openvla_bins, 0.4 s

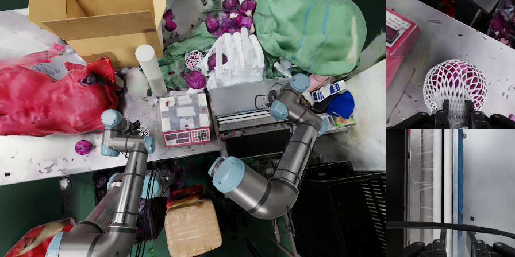R 429 -119 1052, 0 21 98, -16 -97 21, 31. L -343 19 1075, -1 21 98, -83 55 -13, 26. Camera 1216, 0 -21 -98

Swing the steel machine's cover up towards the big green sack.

128 128 128 128 128 128 91 128 128 128 128 128 128 0
